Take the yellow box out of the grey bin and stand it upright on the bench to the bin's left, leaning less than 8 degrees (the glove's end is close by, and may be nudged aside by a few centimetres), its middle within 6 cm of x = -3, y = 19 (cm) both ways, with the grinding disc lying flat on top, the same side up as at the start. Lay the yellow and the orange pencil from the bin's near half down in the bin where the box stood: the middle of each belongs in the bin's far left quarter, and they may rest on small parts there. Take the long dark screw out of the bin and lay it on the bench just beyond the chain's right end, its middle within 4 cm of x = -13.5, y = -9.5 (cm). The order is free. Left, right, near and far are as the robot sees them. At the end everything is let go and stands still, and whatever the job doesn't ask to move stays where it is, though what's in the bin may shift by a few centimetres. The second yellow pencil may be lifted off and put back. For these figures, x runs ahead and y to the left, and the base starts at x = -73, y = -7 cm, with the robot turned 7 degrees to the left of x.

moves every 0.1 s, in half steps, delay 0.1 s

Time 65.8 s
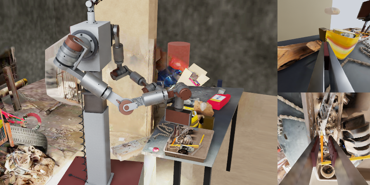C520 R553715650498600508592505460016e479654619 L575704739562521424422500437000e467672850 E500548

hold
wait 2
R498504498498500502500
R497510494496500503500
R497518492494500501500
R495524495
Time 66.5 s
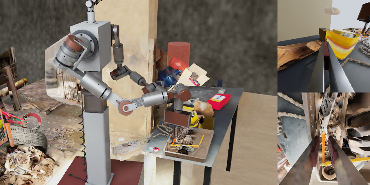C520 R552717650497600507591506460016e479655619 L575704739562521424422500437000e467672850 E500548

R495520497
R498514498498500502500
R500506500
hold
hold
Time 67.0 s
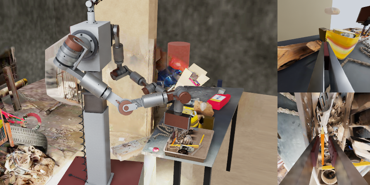C520 R552721649496600505591506460016e478655619 L575704739562521424422500437000e467672850 E500548

hold
R500504500
R498508502
R498514502
R498518502
R498514502
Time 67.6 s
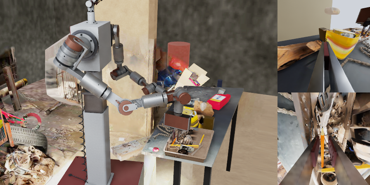C520 R552723649496600505592505460016e478656619 L575704739562521424422500437000e467672850 E500548

R498512500
R498506500
hold
R498502500500498500493
R498502500500498500493
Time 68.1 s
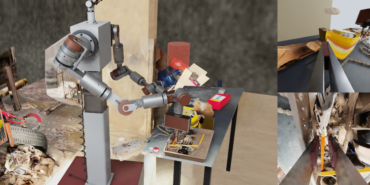C520 R552724649497600505592505460014e478656620 L575704739562521424422500437000e467672850 E500548

R494508499500500500491e494506499
R498502498500500500492
R498502498500500500494
R500502498500500500495
R498502498500500500495
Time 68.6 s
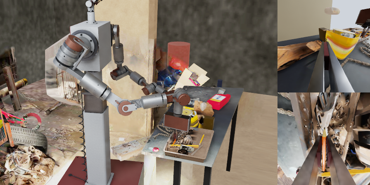C520 R552724650497600506592505461006e477656620 L575704739562521424422500437000e467672850 E500548

hold
hold
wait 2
R500496502502500500495
R501492504506500499495
R504488510508502499495
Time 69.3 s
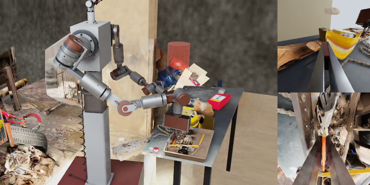C520 R552724650497600507592505461006e477656620 L575704739562521424422500437000e467672850 E500548

R508486515508502497495
R514482522
R515482528
R520466523494500501495
R523450517488500502495
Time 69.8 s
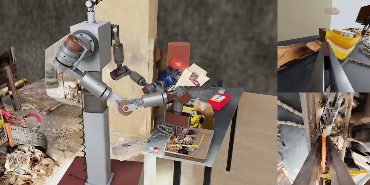C520 R554720655498599510591506460006e479654622 L575704739562521424422500437000e467672850 E500548

R537450514479500495495
R550456510470500491495
R569472513474498480495
R588486518481498471495
R588498518483498468495
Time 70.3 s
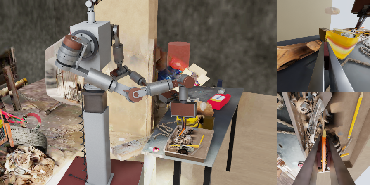C520 R568710659509599490591488460006e488643631 L575704739562521424422500437000e467672850 E500548

R588502518485496468495
R571518515492496475496
R553534512495498483495
R532552509500498490495
R519560507503498495495
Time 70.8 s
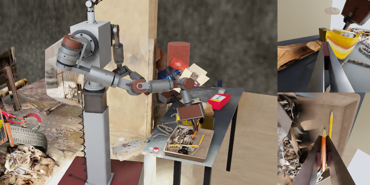C520 R586716663531593481586464464006e490637640 L575704739562521424423500437000e467672850 E500548

R509550503
R505536505502498500495
R505522503
R502510502
R502504500500500500514
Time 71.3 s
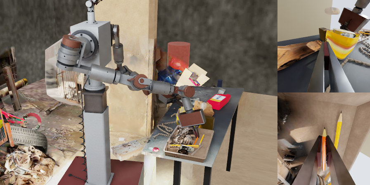C520 R588726663532593483586464464006e492633644 L575704739562521424423500437000e467672850 E500548

R502500500500500498512
hold
hold
hold
hold
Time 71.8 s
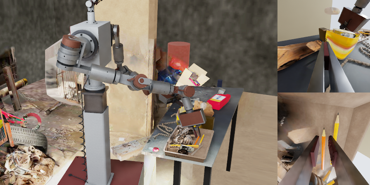C520 R589726663534593483586462465017e491633644 L575704739562521424422500437000e467672850 E500548

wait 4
R496494503
R494486503
R489468498504506501493
R488450498506510499493
R476444488510518498500
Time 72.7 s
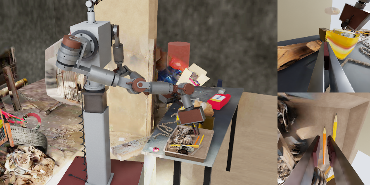C520 R587720664533593484585464461012e489638640 L575704739562521424422500437000e467672850 E500548

R464440477516524497500
R447458460520530497500
R433478448522536497500
R419496438522540497500
R410504433524540496500
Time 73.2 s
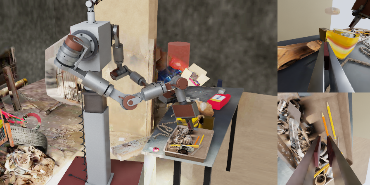C520 R574708655533594492569470433011e478655626 L575704739562521424423500437000e467672850 E500548

R408508432524538498500
R408508434524540498500
R418514440524538496500
R426520445520532497500
R443522458516526497500
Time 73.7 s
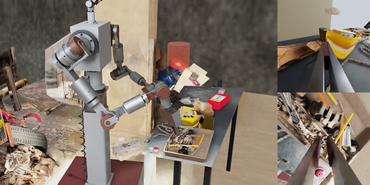C520 R552710639535594501538487408011e456672615 L575704739562521424423500437000e467672850 E500548

R456524468512520498500
R473518480508514499500
R484514488506508499500
R491506495
R498502498
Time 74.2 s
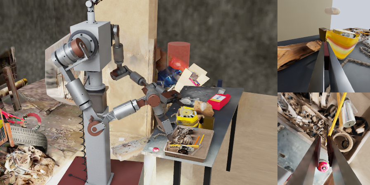C520 R543714633536593505524495403011e443677612 L575704739562521424423500437000e467672850 E500548

hold
hold
R506504501
R513510504
R524518508500504500500
R532524511
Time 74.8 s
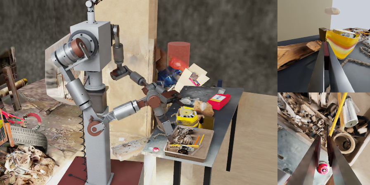C520 R544716633536593505523496403011e443677613 L575704739562521424423500437000e467672850 E500548

R526528510500502498500
R515530506
R509522503
R504514501
R501506496499500496500
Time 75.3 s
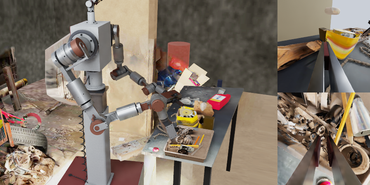C520 R550722635537593504522495402011e445676615 L575704739562521424423500437000e467672850 E500548

R501502492501500494500
R500500486502500489500
R499500480504500485500
R497502482502500488500
R498502488501500492500
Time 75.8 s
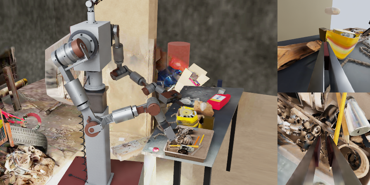C520 R550723633545589505521495402011e439678613 L575704739562521424423500437000e467672850 E500548

R499500496
R500500498
hold
hold
R500504498
R498506498502498500500
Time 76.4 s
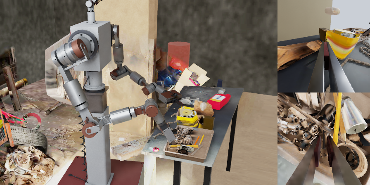C520 R550723631548588506521495402011e436679611 L575704739562521424423500437000e467672850 E500548

R498510498
R498514498
R498512500
R500508500
R500504500
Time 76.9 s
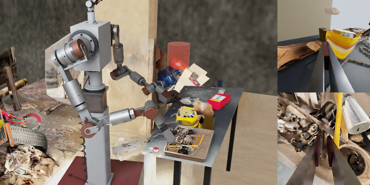C520 R550725631549587507522496402011e435679611 L575704739562521424423500437000e467672850 E500548

hold
R498502500500500500495
R498502498500500500495
R498502498498500502495
hold
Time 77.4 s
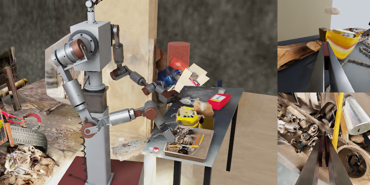C520 R550725631549587507522496402003e435679611 L575704739562521424423500437000e467672850 E500548

hold
hold
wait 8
R498498500
R498494500
R498492500
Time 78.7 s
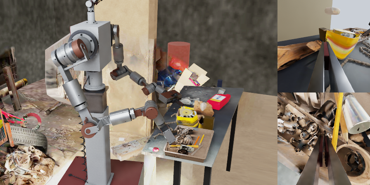C520 R550725631548587507522495403002e435679611 L575704739562521424423500437000e467672850 E500548

R500490500
R500494498
hold
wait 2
R500496500
R498492502
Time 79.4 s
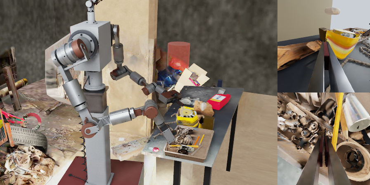C520 R549725631547588507522495403002e435679611 L575704739562521424423500437000e467672850 E500548

R497478505
R497464505502500498499
R494456503
R492454501
R494464501
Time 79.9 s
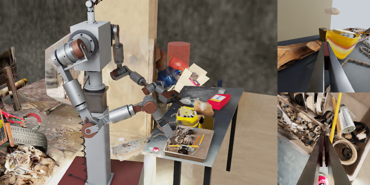C520 R548718632548587507522496403002e436679611 L575704739562521424423500437000e467672850 E500548

R496476501
R498490500
hold
hold
hold
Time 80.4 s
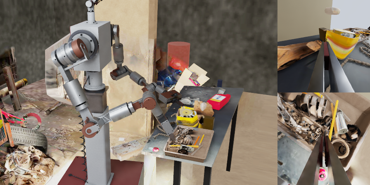C520 R547712632548587507522496403002e437679611 L575704739562521424423500437000e467672850 E500548

R491500508500498500499
R484500513500496502499
R470500525502492502499
R455500538502490502499
R442504546503490504499
R436508553503488504499
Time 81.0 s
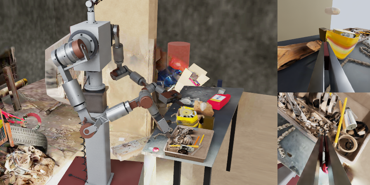C520 R541711637547588510527497404002e434680612 L575704739562521424423500437000e467672850 E500548

R439518548503490504499
R446526543502492502499
R455534538
R460542531
R469540523
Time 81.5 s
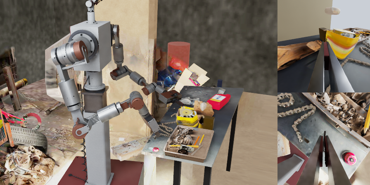C520 R525718650544588516535499406002e420682615 L575704739562521424423500437000e467672850 E500548

R479536518
R487528510
R493520505
R496512501
R500508500
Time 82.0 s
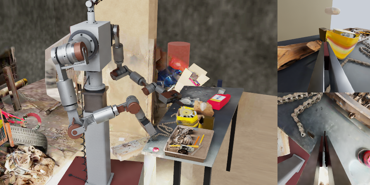C520 R521724653545588516535499406002e414683617 L575704739562521424423500437000e467672850 E500548

R500504500500500500519
R500500500500500500519
R500500500500500500507
hold
hold
